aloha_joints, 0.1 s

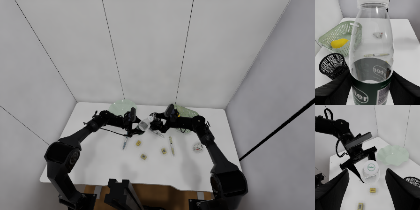R joints 12 91 -71 76 56 -84, 348 -47 309, 28 90 -33, 91 -36 -21, 63. L joints -15 103 -74 -67 57 106, 363 31 202, 12 -84 -53, -99 -12 -4, 54. Camera -83 -67 965, 63 2 -78, 5 -100 2
[-0.259, 1.795, -1.291, -1.166, 0.994, 1.846, 0.54, 0.217, 1.595, -1.238, 1.330, 0.981, -1.468, 0.63]

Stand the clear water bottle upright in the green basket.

[-0.259, 1.795, -1.291, -1.166, 0.994, 1.846, 0.49, 0.261, 1.642, -1.265, 1.338, 0.924, -1.466, 0.61]
